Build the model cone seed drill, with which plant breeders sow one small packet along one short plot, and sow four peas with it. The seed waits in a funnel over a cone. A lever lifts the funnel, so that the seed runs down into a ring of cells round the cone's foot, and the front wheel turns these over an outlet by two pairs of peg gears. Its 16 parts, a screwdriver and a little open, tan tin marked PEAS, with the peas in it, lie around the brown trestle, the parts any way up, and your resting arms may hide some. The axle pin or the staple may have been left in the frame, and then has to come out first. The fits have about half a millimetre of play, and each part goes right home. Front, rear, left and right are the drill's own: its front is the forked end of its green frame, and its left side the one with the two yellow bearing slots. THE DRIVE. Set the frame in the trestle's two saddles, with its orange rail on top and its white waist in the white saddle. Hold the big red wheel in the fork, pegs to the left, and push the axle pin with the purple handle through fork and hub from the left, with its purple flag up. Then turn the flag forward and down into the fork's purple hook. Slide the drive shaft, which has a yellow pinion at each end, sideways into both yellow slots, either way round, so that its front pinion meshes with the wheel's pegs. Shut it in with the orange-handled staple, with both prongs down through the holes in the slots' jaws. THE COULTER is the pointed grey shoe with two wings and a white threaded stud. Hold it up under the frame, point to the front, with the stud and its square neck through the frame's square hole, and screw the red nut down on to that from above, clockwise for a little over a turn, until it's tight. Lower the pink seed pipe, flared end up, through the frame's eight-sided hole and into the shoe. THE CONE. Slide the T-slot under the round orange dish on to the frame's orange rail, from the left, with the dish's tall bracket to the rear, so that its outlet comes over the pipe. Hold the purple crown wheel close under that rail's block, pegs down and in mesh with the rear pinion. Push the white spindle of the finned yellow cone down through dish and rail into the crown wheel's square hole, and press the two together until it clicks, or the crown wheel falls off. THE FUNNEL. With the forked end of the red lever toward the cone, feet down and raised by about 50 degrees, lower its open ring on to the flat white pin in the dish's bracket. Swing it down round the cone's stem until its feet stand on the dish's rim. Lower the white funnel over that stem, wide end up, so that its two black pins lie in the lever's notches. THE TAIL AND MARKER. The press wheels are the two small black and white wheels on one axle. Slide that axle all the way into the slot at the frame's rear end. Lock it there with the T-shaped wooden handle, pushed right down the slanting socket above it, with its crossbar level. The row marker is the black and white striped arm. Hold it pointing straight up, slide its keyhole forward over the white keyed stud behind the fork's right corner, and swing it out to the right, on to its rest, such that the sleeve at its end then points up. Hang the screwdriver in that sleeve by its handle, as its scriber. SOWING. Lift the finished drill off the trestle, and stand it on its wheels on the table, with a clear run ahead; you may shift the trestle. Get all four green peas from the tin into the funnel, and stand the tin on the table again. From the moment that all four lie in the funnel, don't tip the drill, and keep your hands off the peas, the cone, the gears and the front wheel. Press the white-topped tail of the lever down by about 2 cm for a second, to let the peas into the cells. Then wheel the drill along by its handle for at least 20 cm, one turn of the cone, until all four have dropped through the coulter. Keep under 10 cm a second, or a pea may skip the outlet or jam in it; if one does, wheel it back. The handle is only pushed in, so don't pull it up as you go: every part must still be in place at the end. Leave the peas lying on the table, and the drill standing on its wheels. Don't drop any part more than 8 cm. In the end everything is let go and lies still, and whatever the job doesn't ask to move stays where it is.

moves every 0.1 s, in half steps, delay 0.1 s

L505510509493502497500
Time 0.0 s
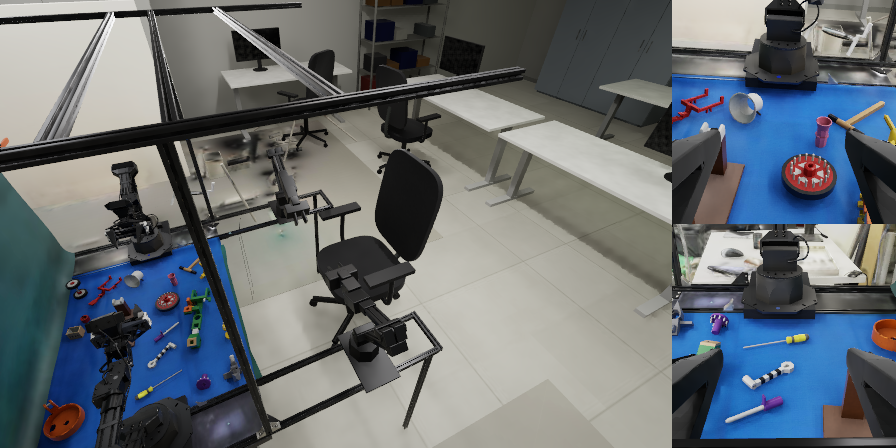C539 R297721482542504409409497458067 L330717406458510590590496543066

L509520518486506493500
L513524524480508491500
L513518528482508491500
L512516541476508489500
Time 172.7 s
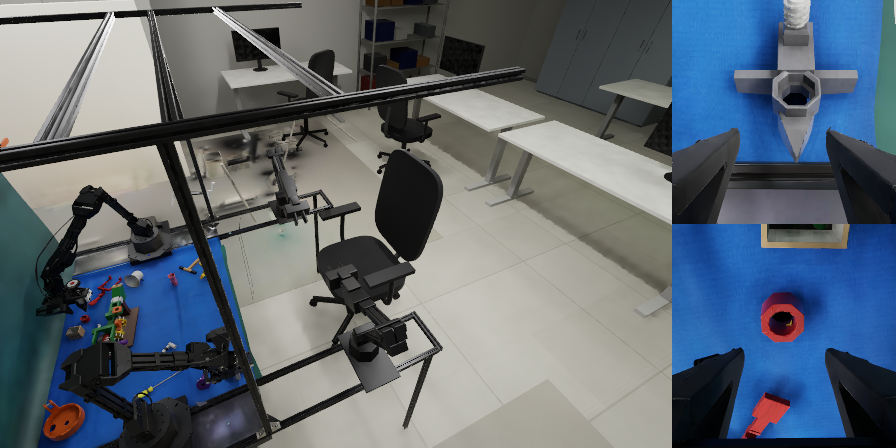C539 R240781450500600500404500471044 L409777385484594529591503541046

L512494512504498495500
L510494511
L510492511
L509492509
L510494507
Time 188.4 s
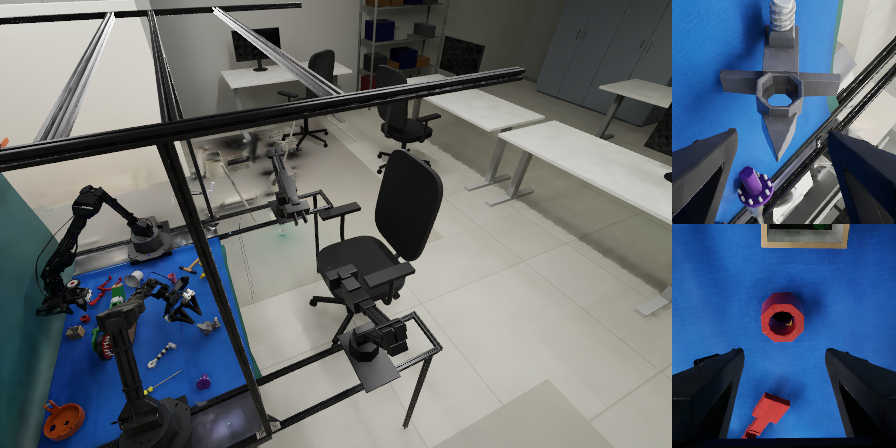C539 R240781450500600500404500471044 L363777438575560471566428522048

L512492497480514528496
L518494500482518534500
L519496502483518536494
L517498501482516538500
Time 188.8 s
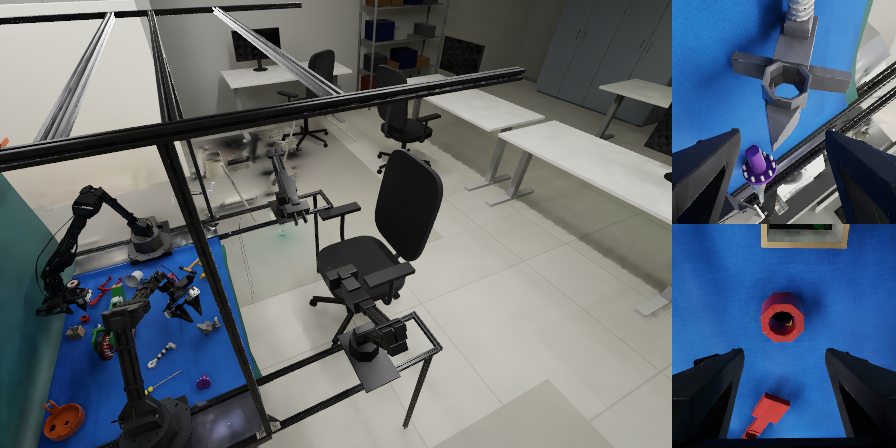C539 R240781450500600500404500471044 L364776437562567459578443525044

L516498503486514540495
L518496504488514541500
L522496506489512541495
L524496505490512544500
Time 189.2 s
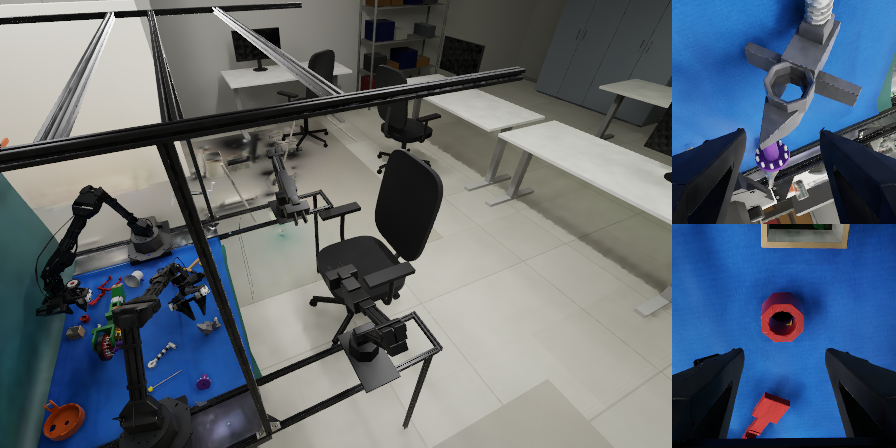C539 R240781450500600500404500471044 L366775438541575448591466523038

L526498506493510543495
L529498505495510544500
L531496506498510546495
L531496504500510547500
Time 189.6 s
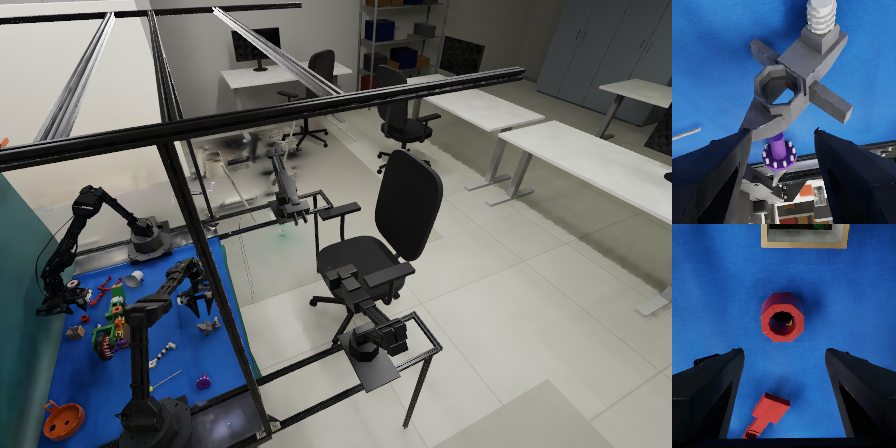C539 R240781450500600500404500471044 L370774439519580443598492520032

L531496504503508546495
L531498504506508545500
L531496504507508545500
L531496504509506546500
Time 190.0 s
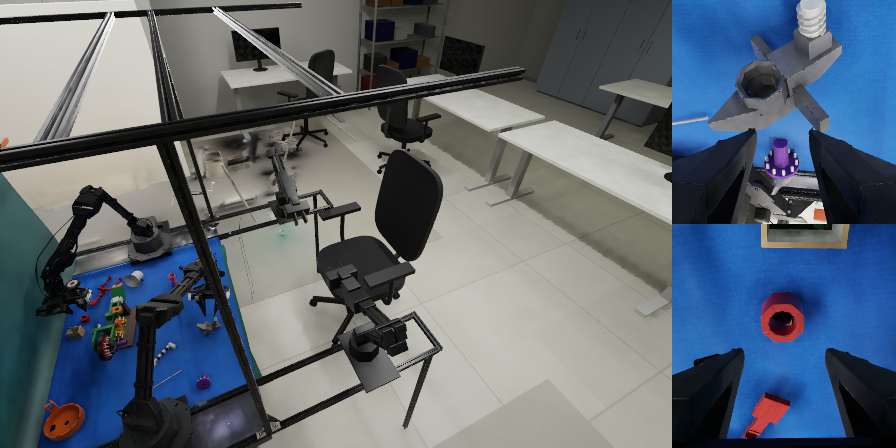C539 R240781450500600500404500471044 L376774440495582444597518517027

L533496500512506545500
L531496499513506544500
L520496500511506529500
L515496501511506527500
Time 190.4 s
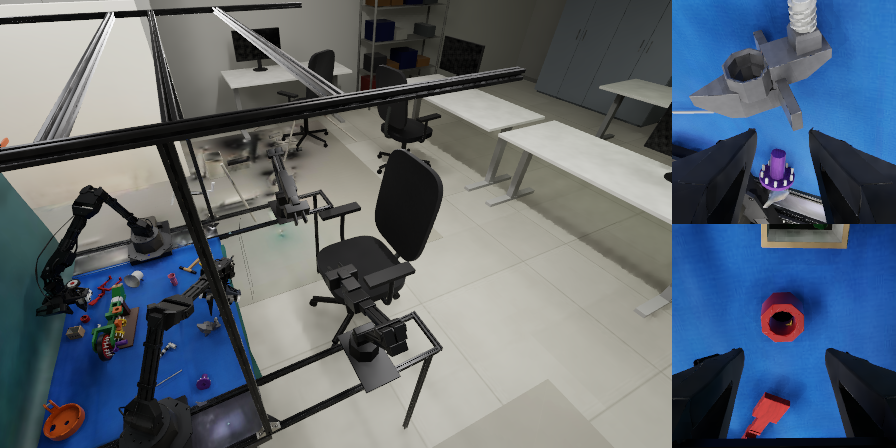C539 R240781450500600500404500471044 L382773439471581449590541515027

L513496501513504528500
L513496500513504528500
L517498497511506527500
L517498497514506527500
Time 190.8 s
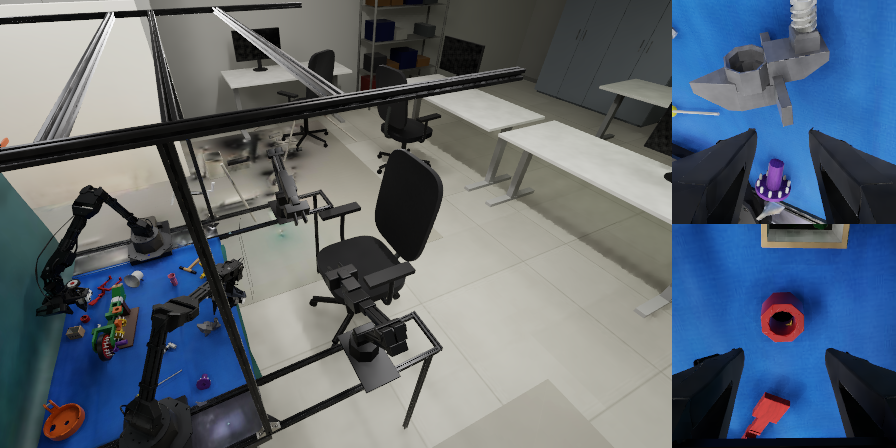C539 R240781450500600500404500471044 L384772440459580456583552518027

L513498495514504527500
L509498495509504522500
L503496495510504525500
L496498494513504528500
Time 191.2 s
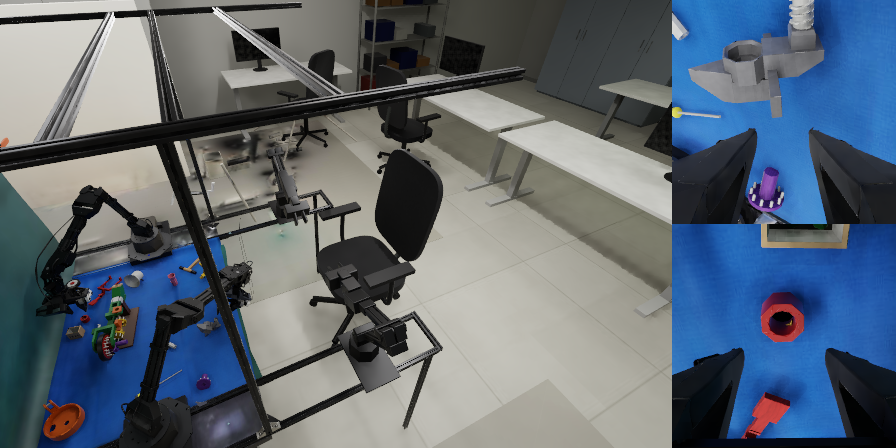C539 R240781450500600500404500471044 L387772440449577462577561520027

L495500496509504522500
L497498496506504511500
L497498496503502508500
L495496497504500506500
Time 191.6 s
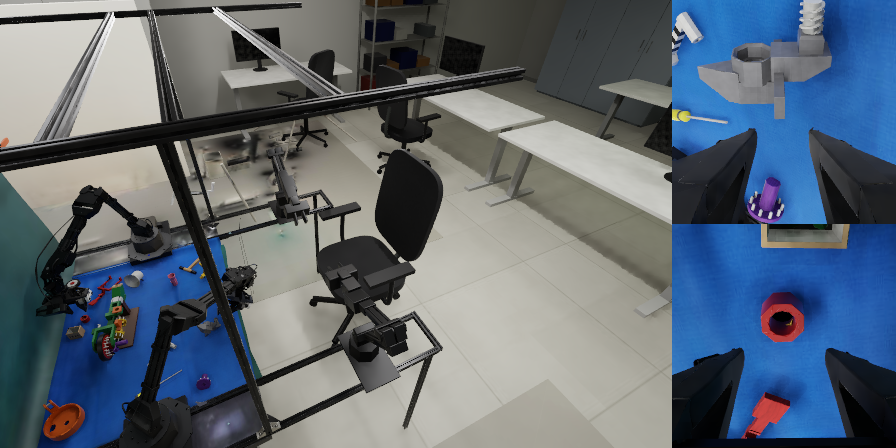C539 R240781450500600500404500471044 L387772439443575465573565521027

L496496498502500505500
L496496498
L498496499
hold
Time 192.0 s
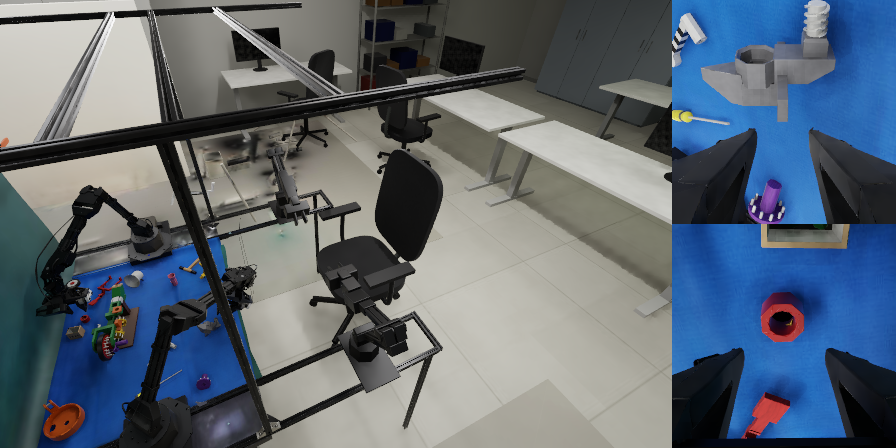C539 R240781450500600500404500471044 L386772439442574465572566522027

hold
hold
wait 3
L492510498503500499500
L486520498505500498500
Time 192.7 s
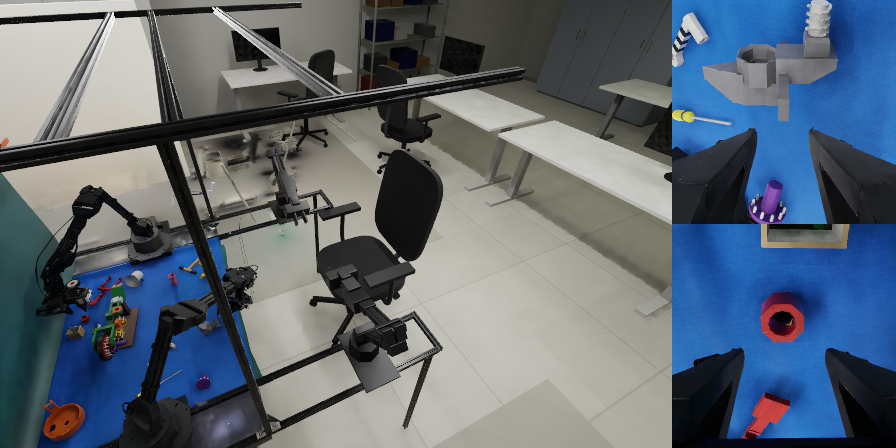C539 R240781450500600500404500471044 L386772439441573465571567522027

L480524495
L477520492503500499500
L481510493
L482508496
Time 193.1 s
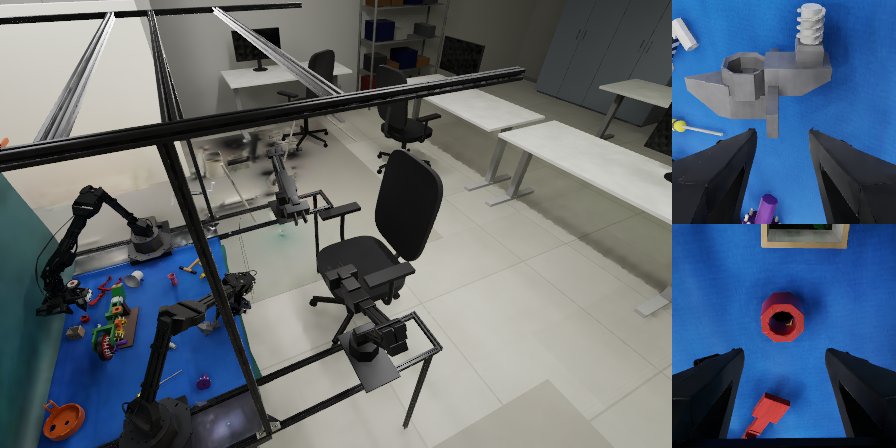C539 R240781450500600500404500471044 L384778437441573466571567521027

L482508496
L483506499
L485504499
L486502498
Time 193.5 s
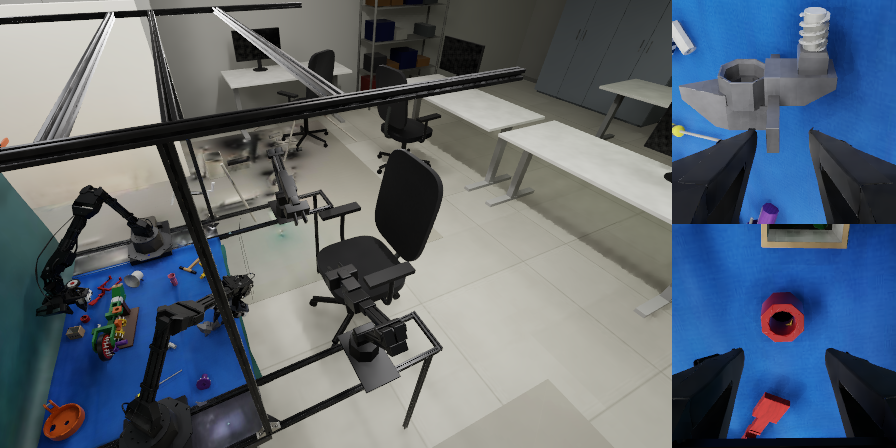C539 R240781450500600500404500471044 L382780436441573466571567521027

L486504498
L487502499
L489500499500498500500
L487498499
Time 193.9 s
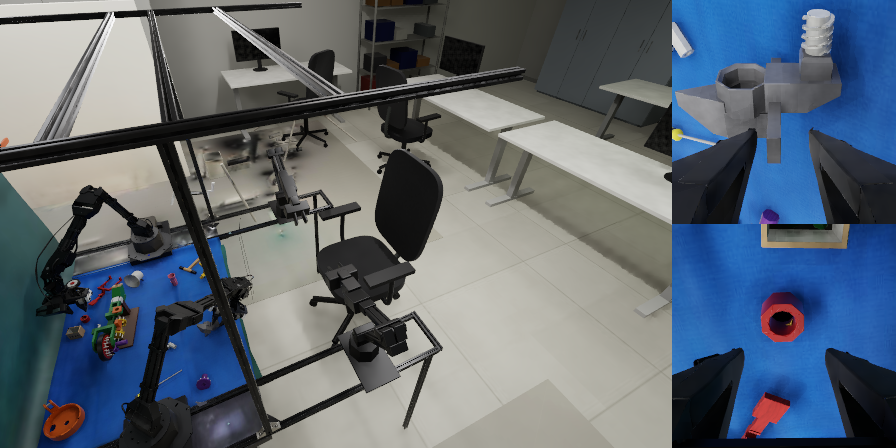C539 R240781450500600500404500471044 L381781435441573466571567521027

L490498498
L491498500
L494496504
L494496504
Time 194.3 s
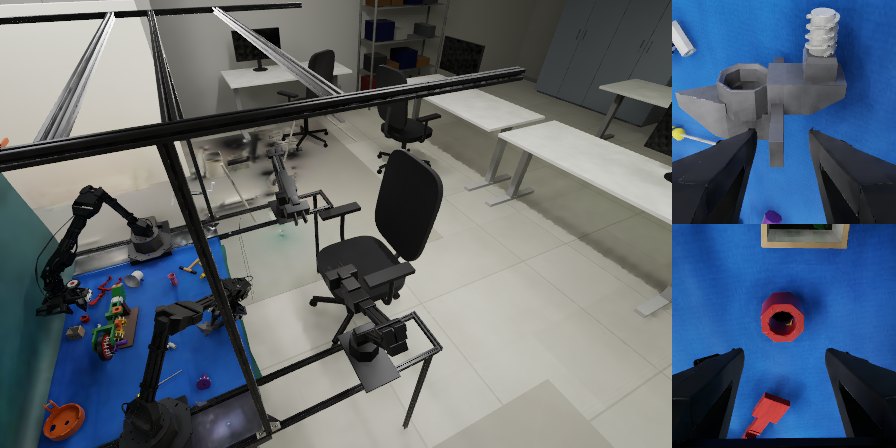C539 R240781450500600500404500471044 L380782434441573465571568521027

L494496504
L494496504
hold
hold
hold
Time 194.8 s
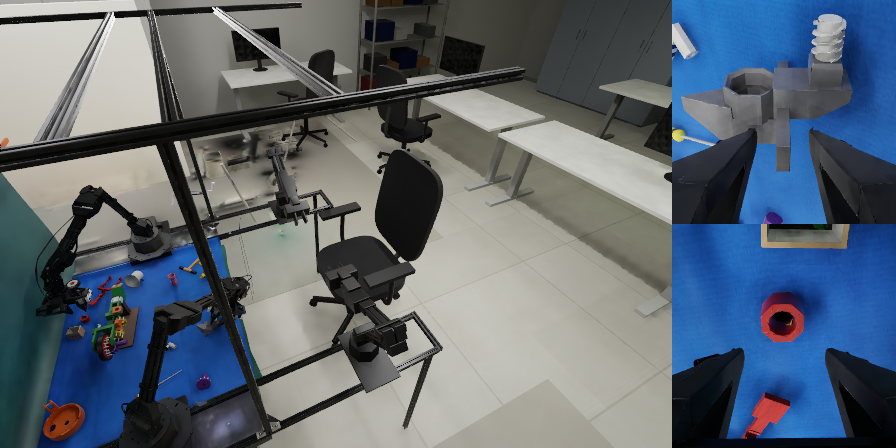C539 R240781450500600500404500471044 L379781435441573466571567522027

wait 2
L503500499500500500473
L503500499500500500473
L503500499500500500487
L502500501500500500494
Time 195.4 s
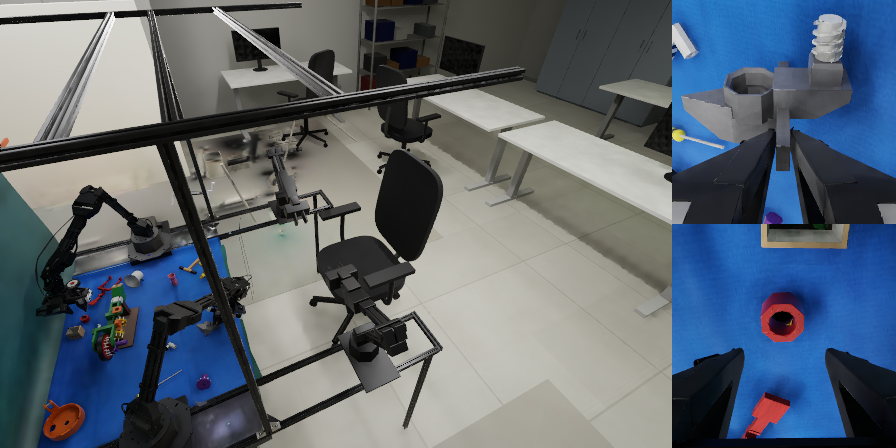C539 R240781450500600500404500471044 L379781435441573466571567522007

L500500500500500500494
L503500499500500500494
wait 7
R500516496497498501514 L497482496
R498532490495498502514 L494468495497498501494
R499546497498498499508 L477468507506490510494
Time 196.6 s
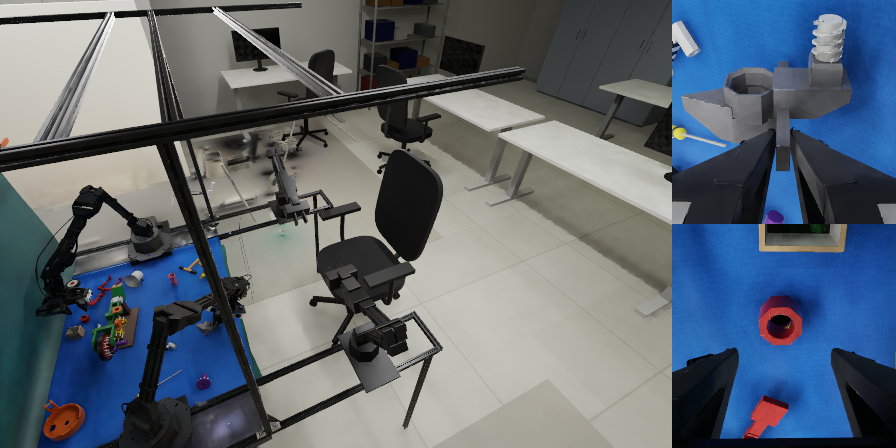C539 R240782449499600497404498471057 L379779434441573465570568522007

R502558505 L458476520516482518494
R502558510 L442488530524478524494
R501554512505500498500 L434496533525476527494
R501544512507500499500 L433502530524478529494
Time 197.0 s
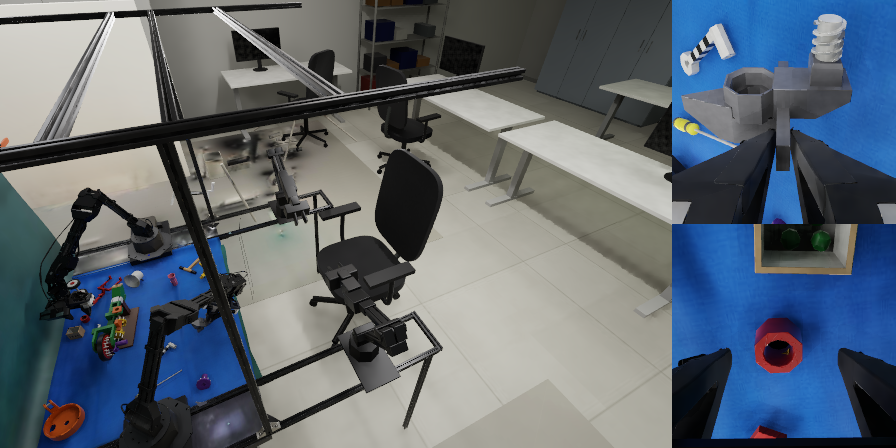C539 R240789449499600496404498471057 L372775436437569465559572536007

R501536512507500499500 L434510528524478529494
R500524509 L433516526523478531494
R500518509 L433518526523480531494
R500516509 L431516525523480531494
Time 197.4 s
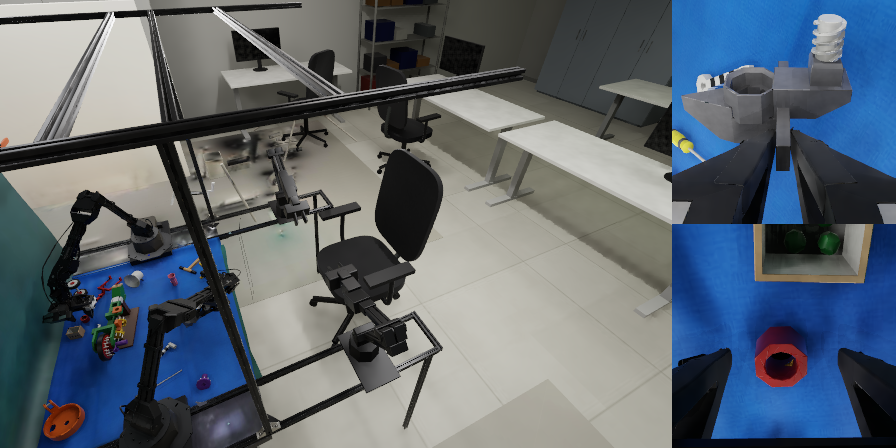C539 R240792449500600498404499471057 L361775440430563466539573555007

R500516509 L430516522523480531494
R501514507 L428514521525482532494
R500514509 L431514520525484532494
R501510507 L431514520523484531494
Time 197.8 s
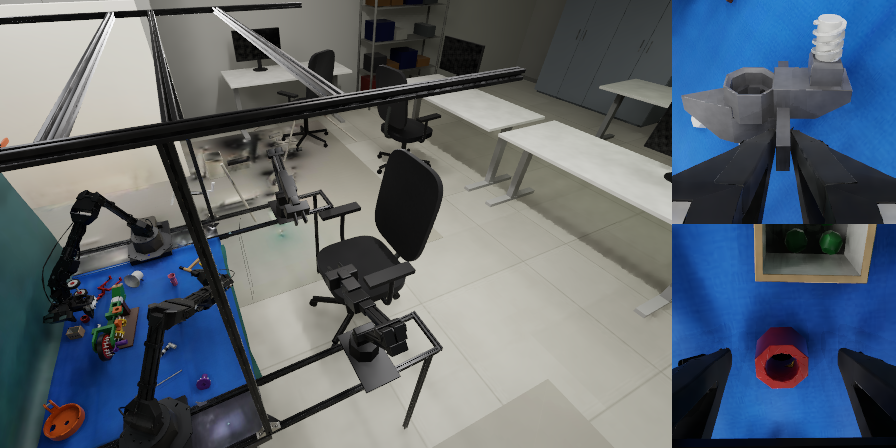C539 R240793449500600498404499471057 L350776443424555466518568571007

R500506504 L430514518523484531494
R501504503 L428514517525486532494
L429512515524486533494
L430512513524488533494
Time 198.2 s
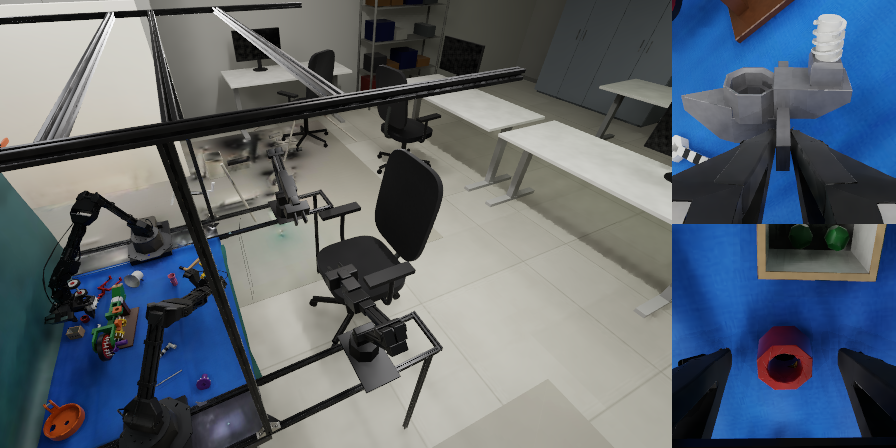C539 R240794450500600499404500471057 L338777445418546466497556583007

L430510513527488532494
L430510511527490532494
L429512511525490532494
L430512509525492532494
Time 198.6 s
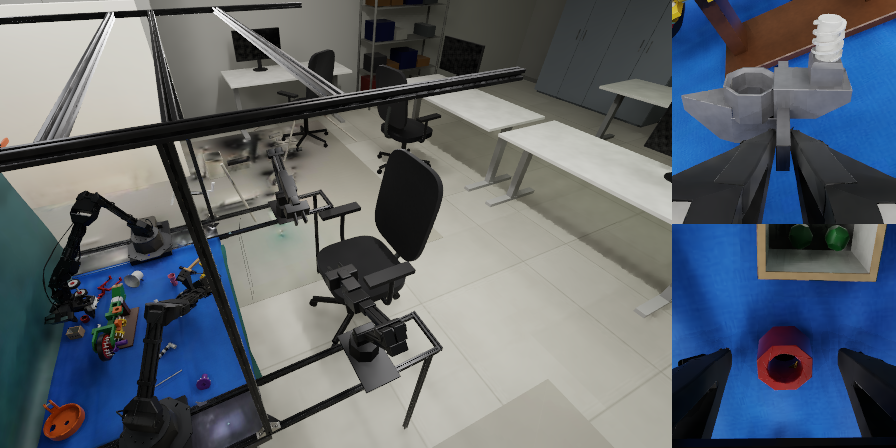C539 R240794450500600499404500471057 L326777446412534466479535591007

L432510508525494532494
L453510506515496520494
L460510505512498517494
L463510507512498517494
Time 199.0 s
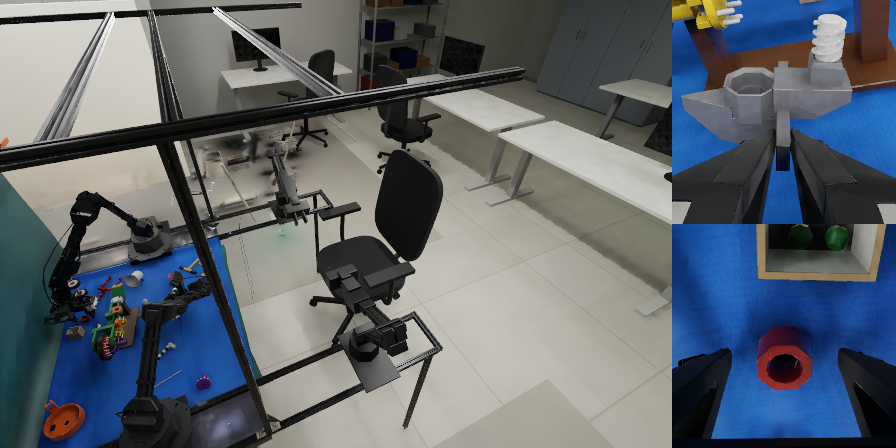C539 R240794450500600499404500471057 L317777447409526467471520594007

L464512505512498517494
L467512504508498515494
L477510502504500511494
L481510502503500508494
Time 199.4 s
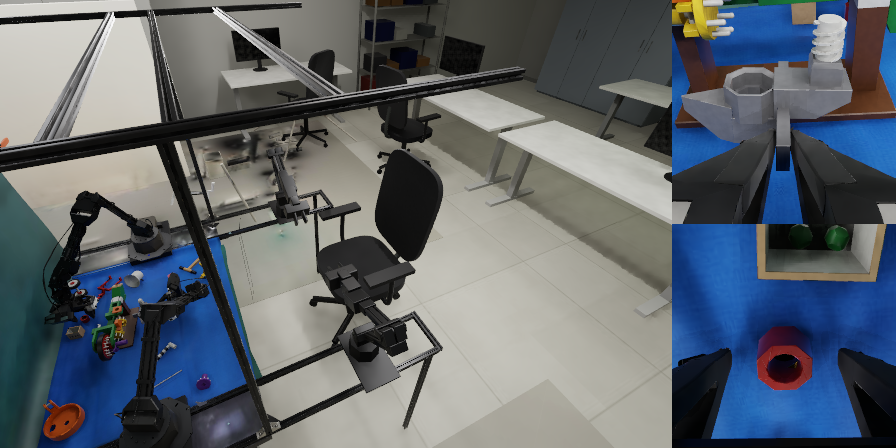C539 R240794450500600499404500471057 L312778447408520467468508595007

L483510503503502508494
L479512503504502511494
L477514502504502511494
L477514502504500511494
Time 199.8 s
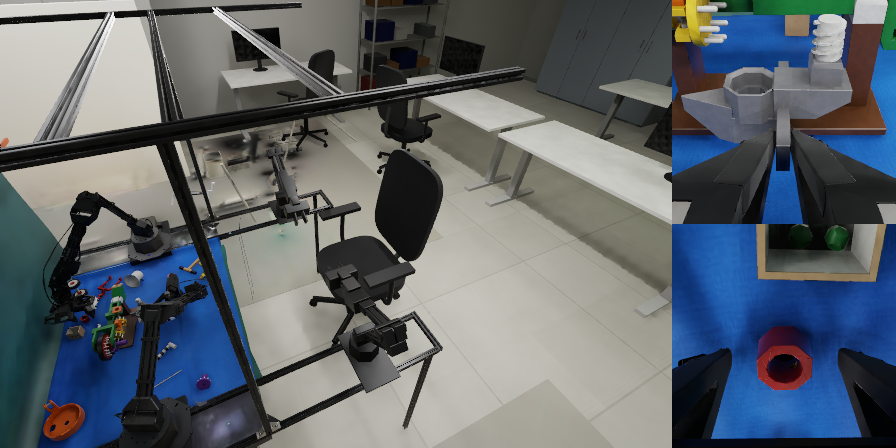C539 R240794450500600499404500471057 L310777448407517469469502595007

L484512501499500506494
L490512502
L495510502
L496510500
